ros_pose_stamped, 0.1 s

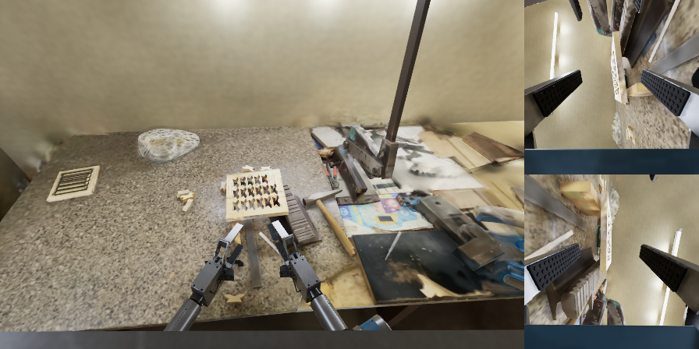R 474 -46 124, 91 40 -15, 11 10 99, 92. L 466 62 124, 89 -44 -10, -10 2 -99, 92. Base. Camera 50 -4 806, 71 0 -71, 0 -100 0
right_pose: {position: {x: 0.4742, y: -0.0458, z: 0.1244}, orientation: {x: 0.399, y: 0.643, z: 0.540, w: 0.369}}
right_gripper: {position: 0.0924}
left_pose: {position: {x: 0.4661, y: 0.0615, z: 0.1239}, orientation: {x: -0.400, y: 0.625, z: -0.574, w: 0.347}}
left_gripper: {position: 0.0925}
base: {forward: 0.0000, left: 0.0000, turn_left: 0.000}

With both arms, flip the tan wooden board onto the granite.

right_pose: {position: {x: 0.4742, y: -0.0458, z: 0.1245}, orientation: {x: 0.399, y: 0.642, z: 0.540, w: 0.370}}
left_pose: {position: {x: 0.4662, y: 0.0615, z: 0.1242}, orientation: {x: -0.400, y: 0.625, z: -0.574, w: 0.347}}
base: {forward: 0.0084, left: -0.0042, turn_left: -0.005}
